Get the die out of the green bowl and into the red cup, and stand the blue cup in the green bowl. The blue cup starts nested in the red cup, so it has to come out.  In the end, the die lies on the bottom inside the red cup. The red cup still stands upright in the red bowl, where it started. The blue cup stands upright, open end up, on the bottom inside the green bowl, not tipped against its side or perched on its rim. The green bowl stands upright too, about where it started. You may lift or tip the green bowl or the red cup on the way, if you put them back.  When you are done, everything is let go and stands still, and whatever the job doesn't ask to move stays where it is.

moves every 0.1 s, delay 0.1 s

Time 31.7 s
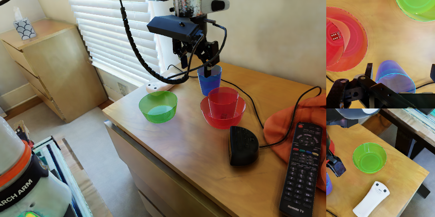C538 R509586393498600502433497574086e440446332

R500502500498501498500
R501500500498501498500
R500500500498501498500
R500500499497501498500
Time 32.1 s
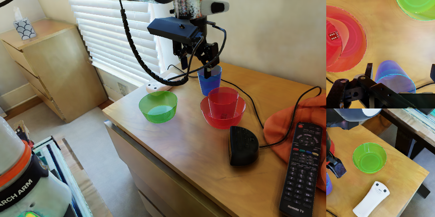C538 R509587393499600502433498574086e441447333

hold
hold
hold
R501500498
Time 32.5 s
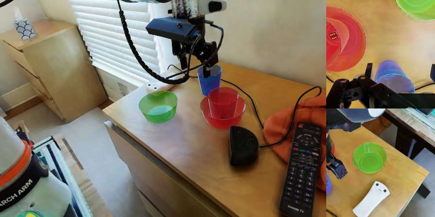C538 R509587394500600500434500575086e440447333

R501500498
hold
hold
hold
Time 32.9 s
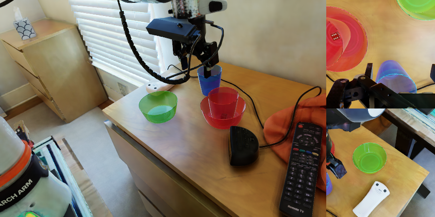C538 R509587393500600500434501575086e440447333

hold
R509500506
R516500511
R521501514
R519502513499501501500
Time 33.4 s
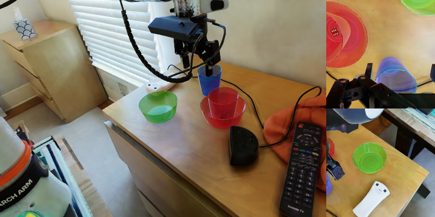C538 R511586395501600500434501575086e441447334

R516503511
R513502509
R511501508
R510500507
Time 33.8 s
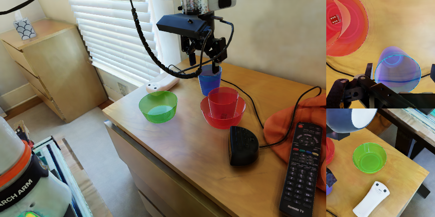C538 R516587398501600500435501576086e445450336

R509500506
R508500506
R508500505
R505500504
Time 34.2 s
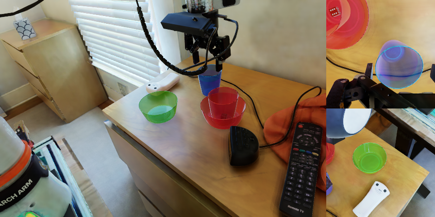C538 R519587400501600500435501576086e446451338

R503500502
hold
hold
hold
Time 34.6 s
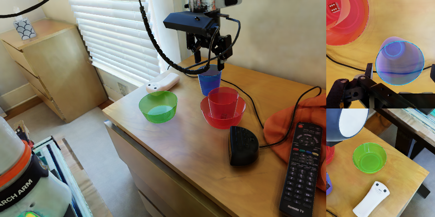C538 R520587401501600500435501576086e447452339

hold
hold
hold
hold
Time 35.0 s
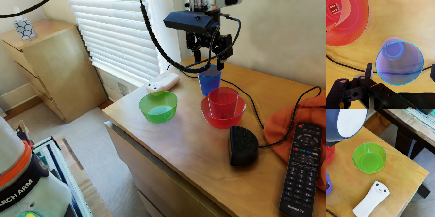C538 R520587401500600499435501576086e447452339

R501508500
R502516501
R503520501
R504522502
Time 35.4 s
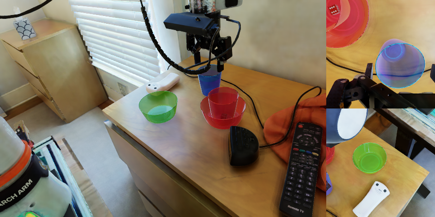C538 R520589401499600498435501576086e448453339

R505518503
R505513503
R505507503
R504503503
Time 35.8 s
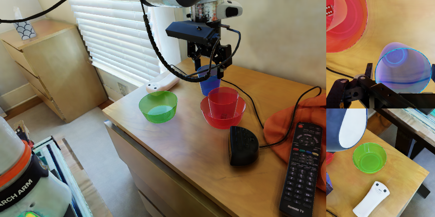C538 R519594401498600498435501576086e450455341

R504501503502500498460
R504500503502500498460
R504500502502500498460
R503501502502500498460
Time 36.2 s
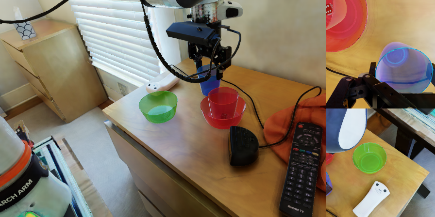C538 R520594401499600498435501576077e451455342

R502501501502500499460
R501501500501500499460
hold
R499501499
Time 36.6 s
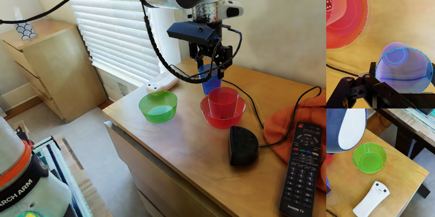C538 R521594402500600499435501576077e451455342

R498501499
R498501499
R498487499
R498473498500498500490
R494454497
R489438494500496501490
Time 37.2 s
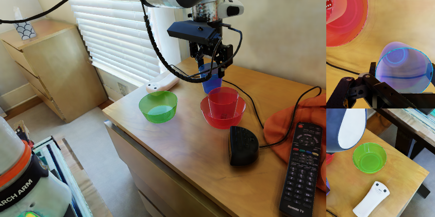C538 R522593402501600500435501576077e450454341

R474442487499495502490
R461453481499495502490
R456468479499495502490
R450481476499495502490
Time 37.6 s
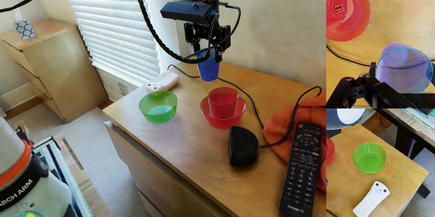C538 R518579401501600500433501574077e443449335

R448488474499495502490
R448490475499496501490
R448490476500496500490
R448490477501496500490
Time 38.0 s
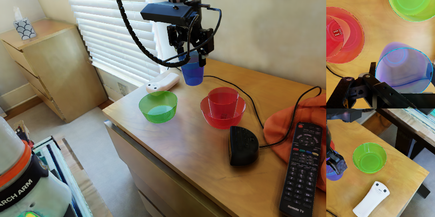C538 R505578394499600499431500572077e435444329

R449490477501496499490
R452490478501496499490
R456490481501497499490
R462490484502497499490
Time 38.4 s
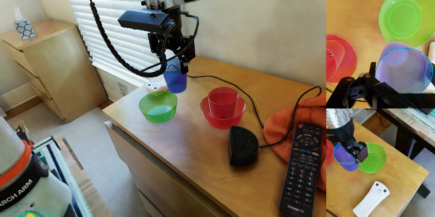C538 R492578388499600498428501569077e426441322

R468490487
R473490490
R480491494
R483493497
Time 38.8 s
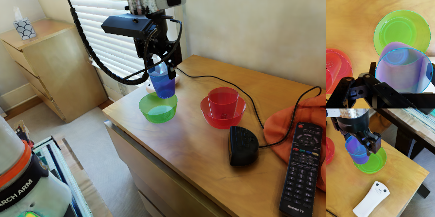C538 R484578383500600498426501567077e420439317

R486496499
R486498500501500501490
R486499500
R487499501
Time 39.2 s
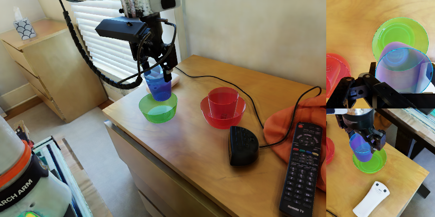C538 R482579381501600498426502567077e418439316

R487498501
R489497502
R491495503
R493493504
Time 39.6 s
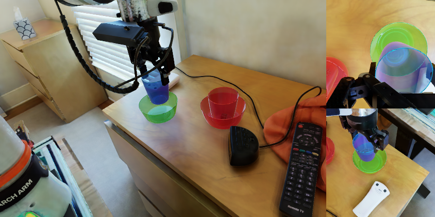C538 R480580380500600498425502566077e418439316

R494492504
R494492504
R494493503
R495495501
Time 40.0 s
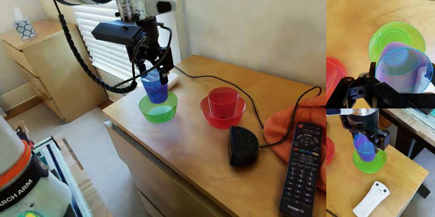C538 R479579381500600499426501567077e417439315

R497497500
R498499499
hold
hold
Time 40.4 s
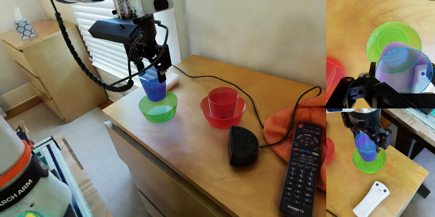C538 R478578382501600500426500567077e416439314

hold
hold
hold
hold
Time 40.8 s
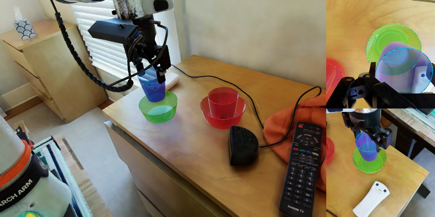C538 R478578381500600499426500567077e416439314

hold
R502500501
R502500501
R502500501
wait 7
R501513500
R502524501
R503532502
R504537502
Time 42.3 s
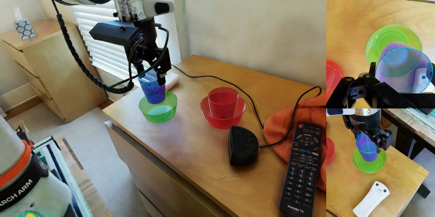C538 R477581381499600499426500567077e418439316

R504534502
R504530501
R504521501
R504514501
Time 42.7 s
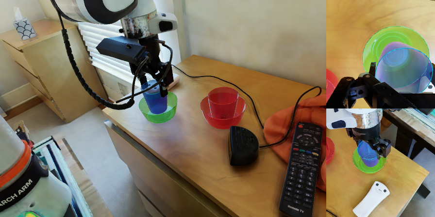C538 R477590381498600498426500567077e425440322

R505508502502499497490
R505504502502499497490
R504502501502499497490
R504501501
